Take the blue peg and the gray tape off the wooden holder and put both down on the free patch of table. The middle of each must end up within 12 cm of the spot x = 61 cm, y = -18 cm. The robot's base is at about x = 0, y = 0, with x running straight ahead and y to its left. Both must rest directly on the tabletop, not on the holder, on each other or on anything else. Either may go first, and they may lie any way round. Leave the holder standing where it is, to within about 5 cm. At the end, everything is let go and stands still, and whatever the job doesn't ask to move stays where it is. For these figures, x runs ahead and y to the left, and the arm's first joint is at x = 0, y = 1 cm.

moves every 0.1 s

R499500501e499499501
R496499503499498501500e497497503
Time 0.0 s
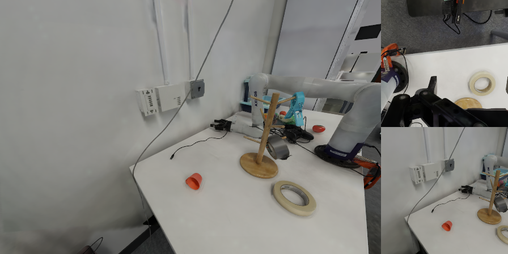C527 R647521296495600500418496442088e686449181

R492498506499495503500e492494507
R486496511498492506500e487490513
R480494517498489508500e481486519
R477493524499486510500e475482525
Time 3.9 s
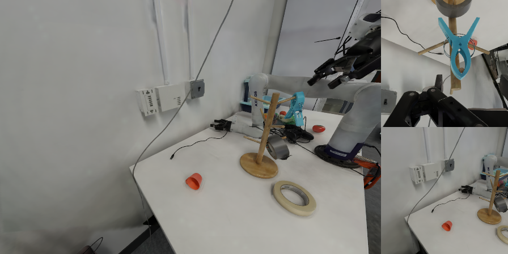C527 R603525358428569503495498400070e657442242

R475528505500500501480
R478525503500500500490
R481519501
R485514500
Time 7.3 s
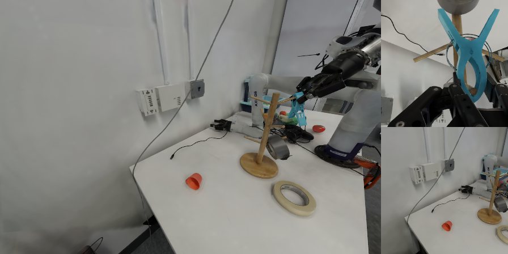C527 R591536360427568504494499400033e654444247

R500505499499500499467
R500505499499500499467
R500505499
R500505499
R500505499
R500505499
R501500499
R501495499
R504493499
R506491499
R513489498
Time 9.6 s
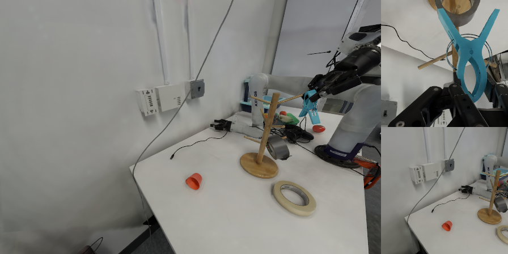C527 R602535359428570503493497400033e656443245

R503482498
R502484499
R501488500
R500494501
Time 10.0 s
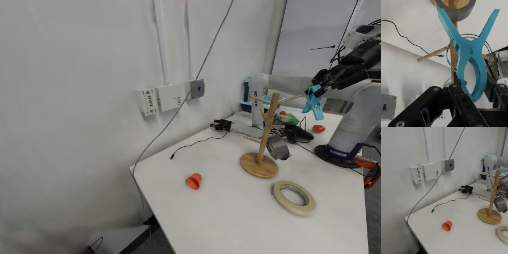C527 R602530358427569503494498400033e657442243

hold
R499502502
R499503502
R499503502
R499503502
R499503502
R499502502
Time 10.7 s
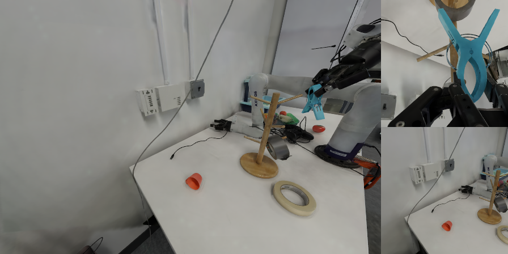C527 R602530358427568503494498400033e657442243

R499501502
R499500502
R499499502
R499499502
R499499502
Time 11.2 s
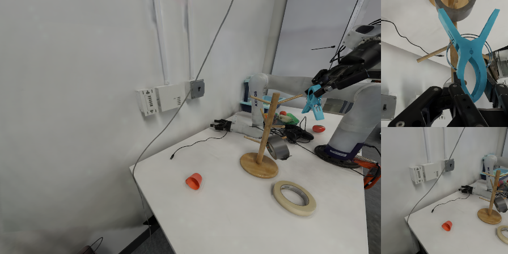C527 R602530358427569503494498400033e657443244

hold
hold
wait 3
R506501496496507499490
R513502492492514497490
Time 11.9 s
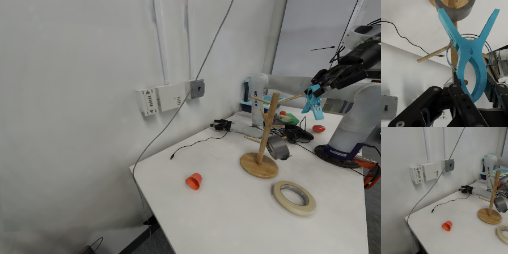C527 R602530359427569503491495401033e657442243

R519508489488523495490
R522512484485530493490
R523517479483535493490
R521520475482537493490
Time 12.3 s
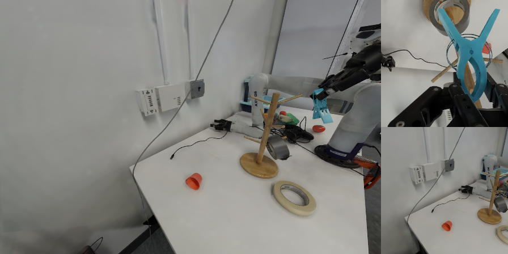C527 R608535358434574511463480409033e657441240

R519526473482537492490
R519531473481538492490
R519536474481538492490
R519539475482538493490
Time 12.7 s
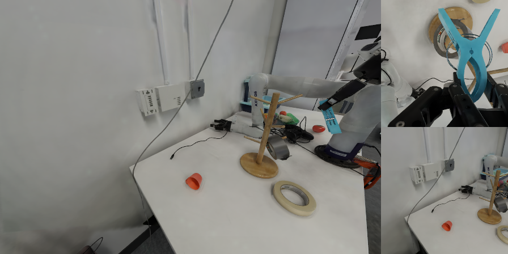C527 R613543354444581516434468432033e657440235

R519542477482538493490
R518544478482538493490
R517547481482538493490
R515550484482538492490
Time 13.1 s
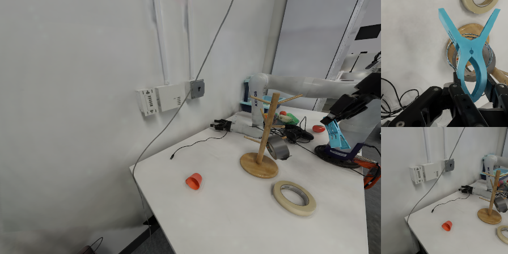C527 R618558348458589518411463474033e656440236

R514554488482538493490
R513556491482539493490
R511556496482539493490
R510556500482538493490
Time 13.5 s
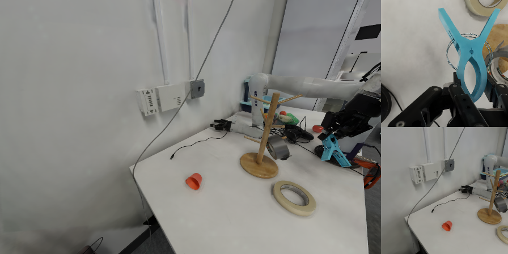C527 R622574345471595512407469518033e653443244

R508554507482538494490
R508553513482538494490
R507551520481538494490
R505550522480538494490
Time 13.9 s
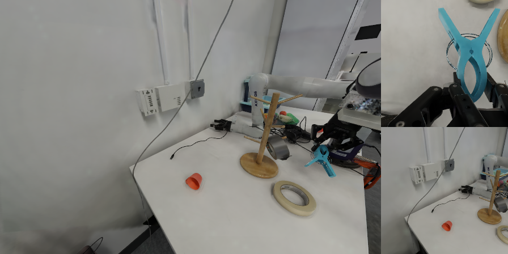C527 R623589347479598503420481557033e649450256

R502550529481535495490
R500550536482532496490
R501552531488522497490
R503554523492513498490
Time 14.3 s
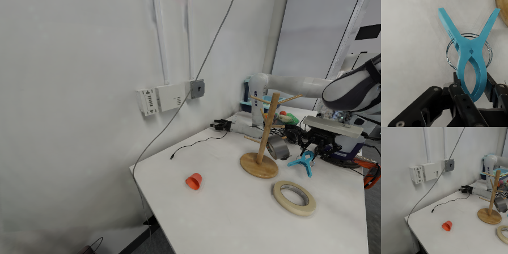C527 R623601354482598494439494579033e644460269

R504546514496506499490
R505535508497503500490
R504519506
R503509504
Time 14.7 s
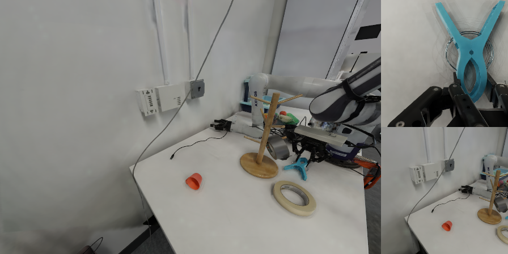C527 R624613357484598491443498582033e642469277

R502503502500501501521
R501501501500501501521
R502501500500501501522
R502501499500501501515
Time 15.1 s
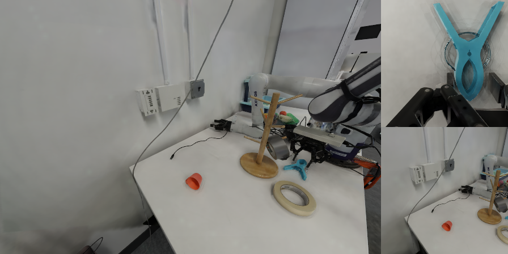C527 R624614358483598491443498582052e642469277

R502500499500501501505
R502500499
hold
hold
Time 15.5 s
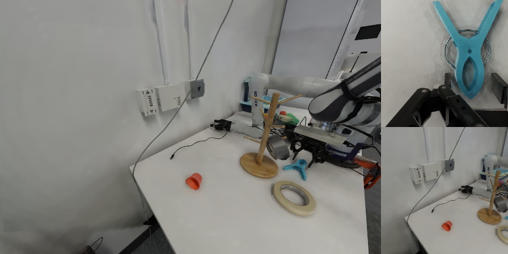C527 R625614358482598491444497583054e642470277

R500500498
R499500498
R499500498
R500500498
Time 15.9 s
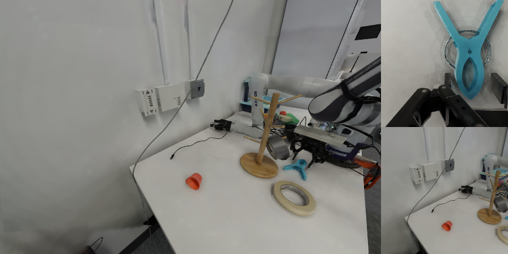C527 R625614358482598491444497583054e642469277

R497484493502499502500
R495468488503498503500
R487452475512495511500
R480440464519493518500
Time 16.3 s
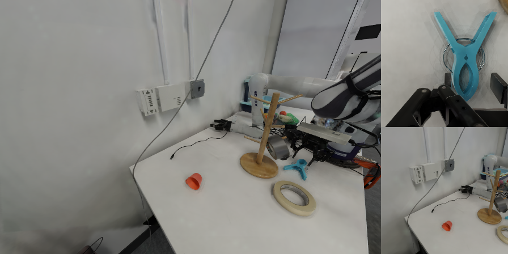C527 R623610357479598494442493581054e642467275

R480443462524492520495
R487450464524493519495
R494462473523494516489
R497472483522494514492
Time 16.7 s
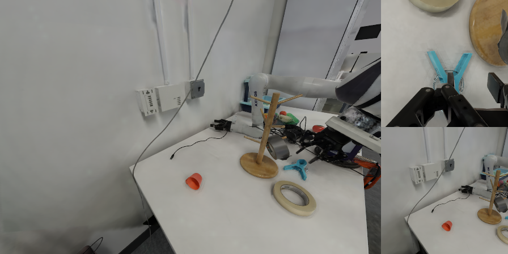C527 R613596349454587516443457570045e651454264

R498481492523495513486
R497486498523496513492
R495490503524496513489
R492491505525496515495
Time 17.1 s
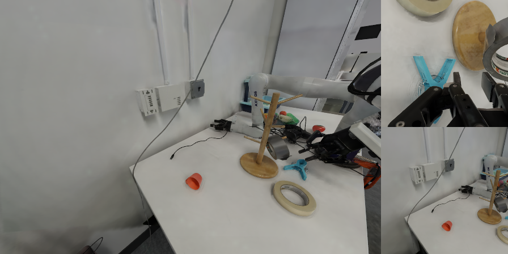C527 R610593349440573533449434555031e656452262

R492492505526497515500
R492495503526497515500
R494497498523498512500
R496497494520498510500
